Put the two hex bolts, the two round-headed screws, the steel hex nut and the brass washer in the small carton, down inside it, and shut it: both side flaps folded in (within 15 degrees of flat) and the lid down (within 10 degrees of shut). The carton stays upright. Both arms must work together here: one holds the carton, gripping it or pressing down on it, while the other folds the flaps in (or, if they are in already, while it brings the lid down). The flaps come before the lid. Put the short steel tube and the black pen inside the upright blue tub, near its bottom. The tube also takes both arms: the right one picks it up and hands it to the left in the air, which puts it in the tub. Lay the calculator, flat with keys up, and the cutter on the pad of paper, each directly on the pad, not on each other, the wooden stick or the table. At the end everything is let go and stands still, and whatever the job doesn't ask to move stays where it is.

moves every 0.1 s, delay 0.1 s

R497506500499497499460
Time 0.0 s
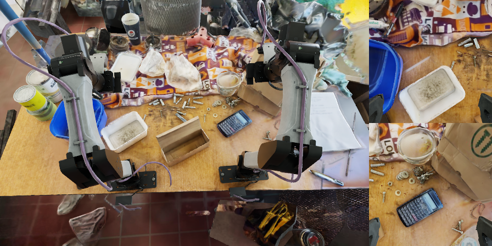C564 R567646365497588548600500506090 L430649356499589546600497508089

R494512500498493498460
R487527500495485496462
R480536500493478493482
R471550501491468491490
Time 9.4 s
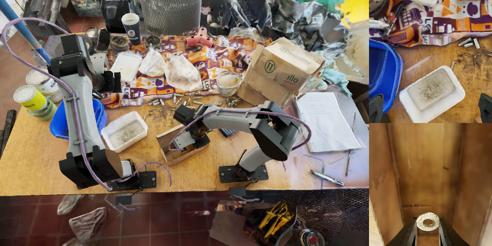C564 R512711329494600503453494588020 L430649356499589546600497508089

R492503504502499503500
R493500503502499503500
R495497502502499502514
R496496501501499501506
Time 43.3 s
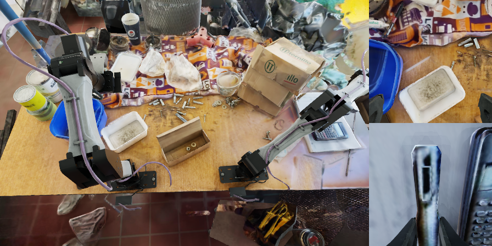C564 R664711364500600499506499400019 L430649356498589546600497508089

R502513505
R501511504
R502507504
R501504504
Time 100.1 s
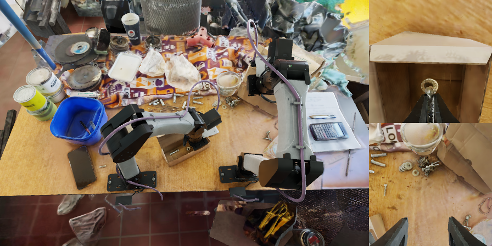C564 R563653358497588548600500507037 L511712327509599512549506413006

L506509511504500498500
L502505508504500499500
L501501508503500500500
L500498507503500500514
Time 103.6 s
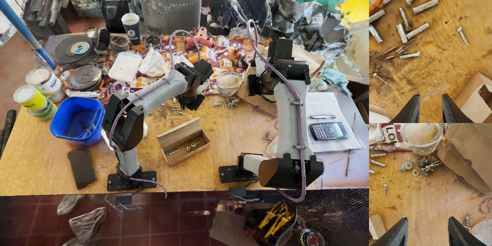C564 R563653358497588548600500507037 L504687361505598520584507447020

L506543558501482494500
L507538552502484493500
L508530544502486494500
L507525538502488494500
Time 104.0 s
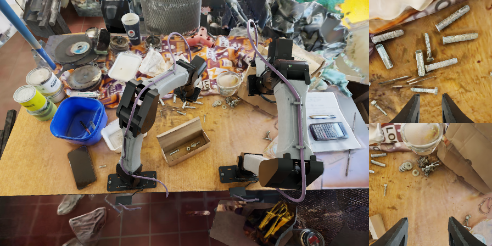C564 R563653358497588548600500507037 L503701378503598520593504463020

L507519529501490495500
L507516521500493496500
L508512513499495497500
L508509508499497497500
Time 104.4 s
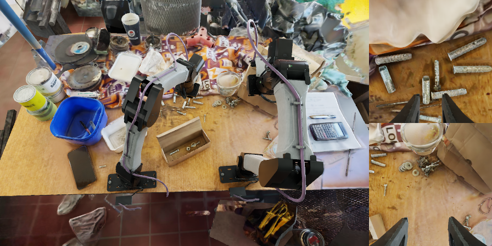C564 R563653358497588548600500507037 L503706386504597522596503472020

L507507504499498498500
L506507503
L506507503
L506507503
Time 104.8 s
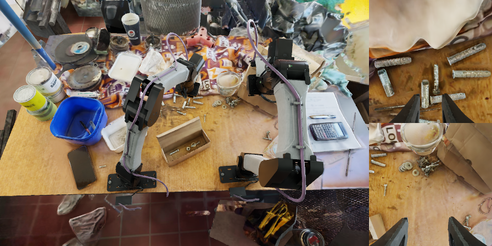C564 R563653358497588548600500507037 L503706387504597523596502473020

L505507502
L504505501
L503502500
L502500500
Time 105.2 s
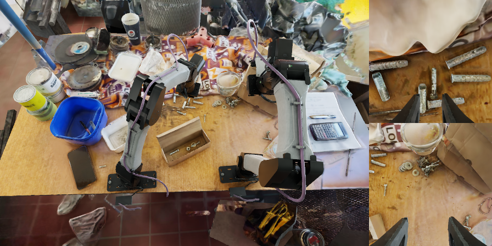C564 R563653358497588548600500507037 L504708387505598521597501474020

hold
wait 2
L501502500496500501500
L502505501492499502500
L503510500490499502500
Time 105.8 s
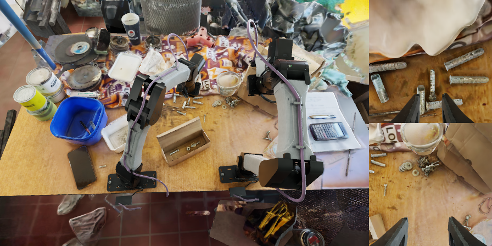C564 R563653358497588548600500507037 L505708388505598521597500474020

L500515495489499503500
L496518490490499503500
L494519491493499503500
L495518493495499502500
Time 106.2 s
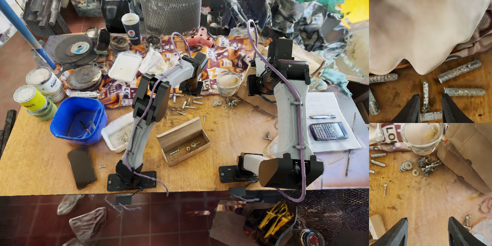C564 R563653358497588548600500507037 L508711390504599515597500475020

L496519496497499501500
L495521495497499501500
L495522496497500502500
L495518495497500502500
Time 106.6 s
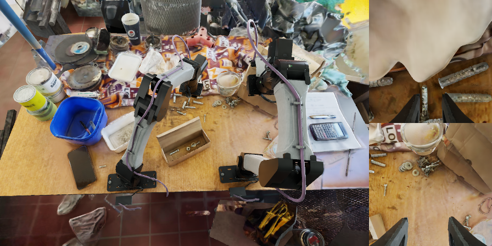C564 R563653358497588548600500507037 L508715390504599514597500475020

L495515496
L494510496
L494508495
L494508494
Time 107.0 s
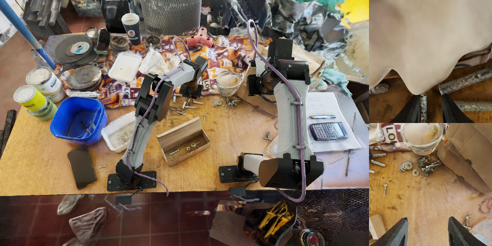C564 R563653358497588548600500507037 L508717390504599514597500475020

L493508493497500502500
L493508493497500502495
L494508494497500502495
L494507494497500502491
L493507494498499502492
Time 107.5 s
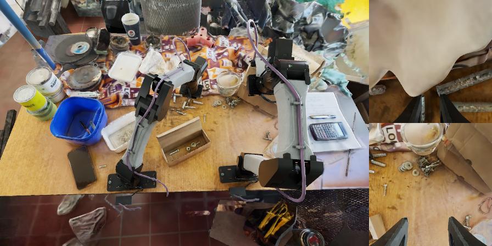C564 R563653358497588548600500507037 L508718390505599513597498475015

L493507495498499502493
L491507496498499503495
L490507496498499504495
L489507496498499505500
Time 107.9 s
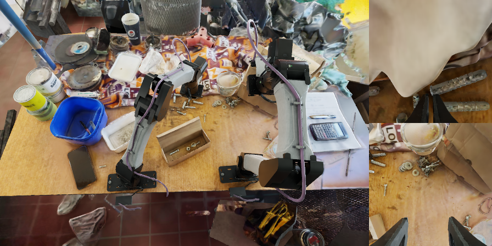C564 R563653358497588548600500507037 L510717390508599513597495475002

L488507496498499506500
L488507496498499506500
L488507496498499506500
L489506496498499505500
L489506496498499505500
L489506496498499505500
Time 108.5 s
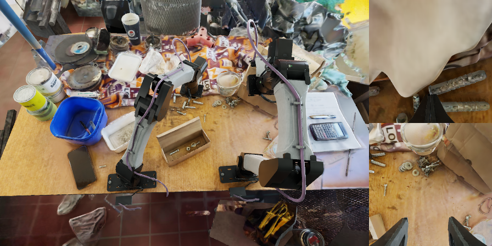C564 R563653358497588548600500507037 L509718390508599513597496475000

L490506496498499505500
L490506496498499505500
L490506496498499505500
L490506496498499505500
L490506496498499505500
L490506496498499504500
L491506496498500504500
L493506496498500503500
hold
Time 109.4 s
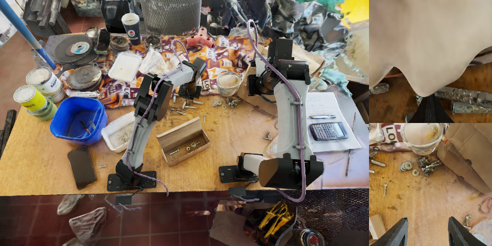C564 R563653358497588548600500507037 L506719389504599512597499476000

L502499500
L502499500
L502499500
L502499500
L502499500
L503499500
L502499500
L502499500
L502499500
L502493499
L502486499
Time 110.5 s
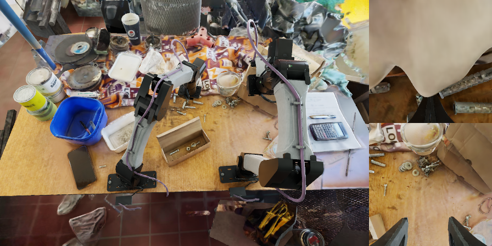C564 R563653358497588548600500507037 L506719389503599512597500476000

L498477500497495500517
L497469503496489499517
L499468506497487498512
L497472503497487498500
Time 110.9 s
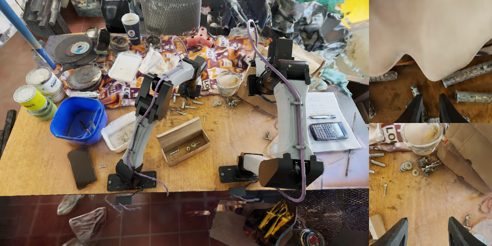C564 R563653358497588548600500507037 L505716388500600508598502479015

L497482500497490498500
L499489499498494498500
L503491500500496497500
L505490503502497496500
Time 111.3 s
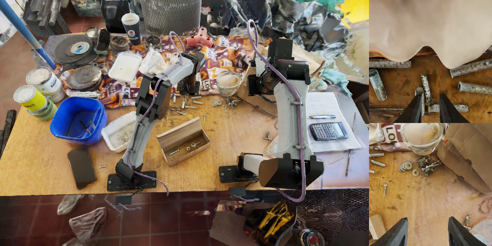C564 R563653358497588548600500507037 L503712388497600503599503487016

L506490505503498495500
L506490506503498495500
L506490505503498496500
L505490506503499496500
